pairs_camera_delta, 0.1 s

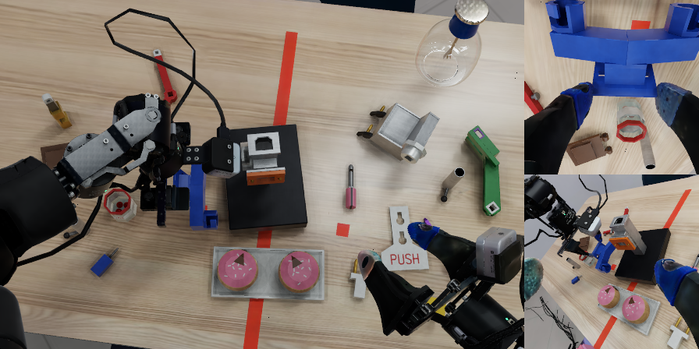R 139 73 664, -64 -62 44, 70 -24 68, 90. L -122 13 861, 4 33 94, 2 94 -33, 51. Camera 895, 0 -32 -95

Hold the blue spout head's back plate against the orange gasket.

R: position x=+0 y=+0 z=+0 rotation rx=-0.1 ry=-0.1 rz=+0.0 grip=+1 | L: position x=+0 y=-3 z=-2 rotation rx=+0.4 ry=+0.0 rz=-0.4 grip=-14
